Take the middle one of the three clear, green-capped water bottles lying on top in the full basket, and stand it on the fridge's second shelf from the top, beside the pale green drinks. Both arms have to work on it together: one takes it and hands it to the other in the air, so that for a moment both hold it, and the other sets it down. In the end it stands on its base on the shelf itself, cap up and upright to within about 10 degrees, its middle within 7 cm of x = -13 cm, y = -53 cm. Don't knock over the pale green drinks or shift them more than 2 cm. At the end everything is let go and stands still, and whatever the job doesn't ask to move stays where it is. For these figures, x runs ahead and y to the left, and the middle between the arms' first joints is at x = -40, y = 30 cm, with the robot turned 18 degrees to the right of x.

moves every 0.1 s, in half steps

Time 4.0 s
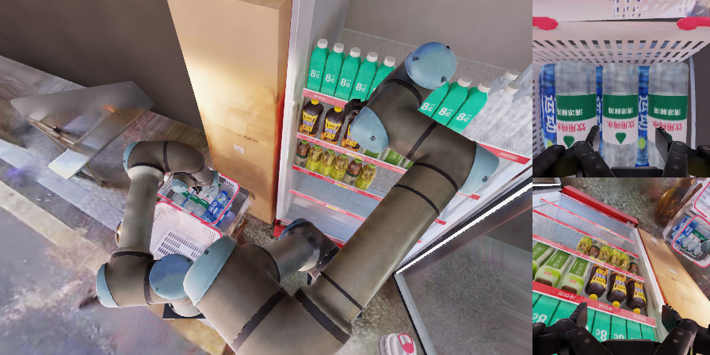C558 R568652396500588548400500499087 L395874462500600500414500551067

hold
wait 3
L503524493
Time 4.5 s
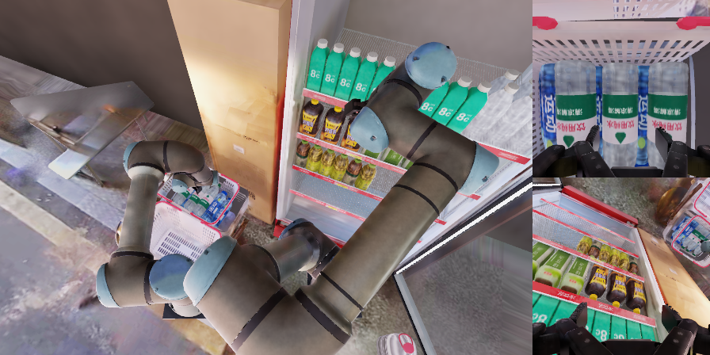C558 R568652396500588548400500499087 L395874462500600500414500551067

L508546486
L507560488
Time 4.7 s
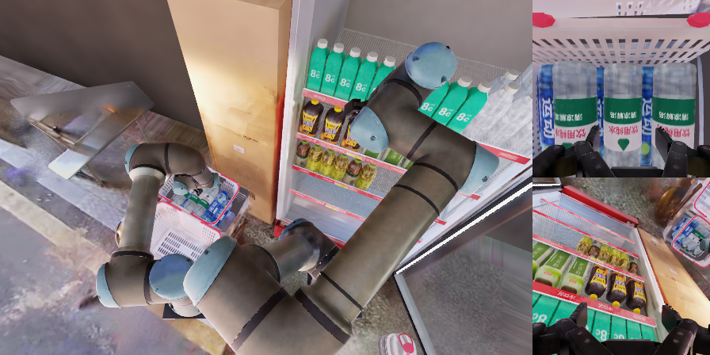C558 R568652396500588548400500499087 L396879460500600500414500551067

L504556495
L500548500
